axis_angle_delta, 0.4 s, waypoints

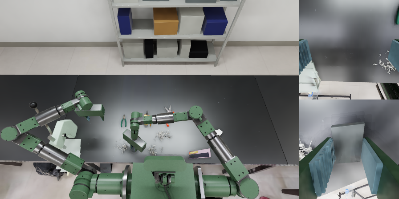R 246 175 32, -14 10 -99, -58 -81 0, 29. L 391 420 182, 0 1 -100, 4 -100 -1, 86. Camera -89 38 1206, 52 3 -85, 2 -100 -2

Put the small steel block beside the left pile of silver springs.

right position: 0.1 0.0 -1.5; rotation: 0.76 -0.21 -0.62 0.2; gripper: 5.0
left rotation: 0.72 0.64 -0.27 0.1
